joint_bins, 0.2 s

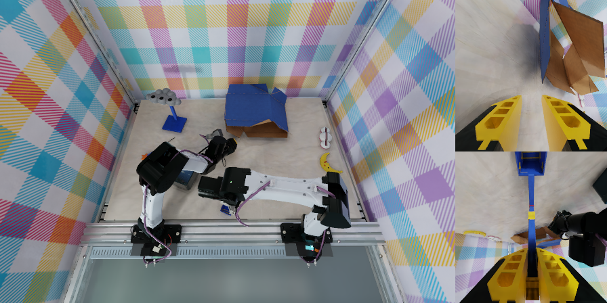R joints 78 97 86 -81 40 -76, 170 -39 185, 61 -17 -77, 40 91 11, 11. L joints -38 119 55 34 -8 -57, 416 -5 38, 76 -44 -48, 2 -72 70, 29. Camera -109 0 850, 51 1 -86, 0 -100 -2

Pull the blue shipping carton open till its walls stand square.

135 133 128 125 132 135 0 128 127 128 125 128 129 81
